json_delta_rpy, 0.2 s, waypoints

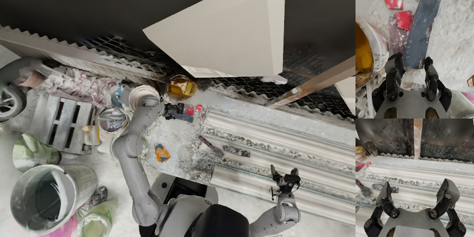R 451 -340 238, 92 28 -28, 29 -96 0, 120. L 500 346 57, 19 -46 -87, -95 -32 -4, 53. Camera 287 221 1438, 14 6 -99, 41 -91 0

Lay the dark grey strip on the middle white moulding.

{"right": {"position": {"x": -11.9, "y": 56.0, "z": -23.9}, "rotation": {"roll": -4.5, "pitch": 5.5, "yaw": 14.4}, "grip": 0.86}, "left": {"position": {"x": -21.4, "y": -68.8, "z": 11.9}, "rotation": {"roll": -0.1, "pitch": -0.3, "yaw": -0.3}, "grip": 0.10}}
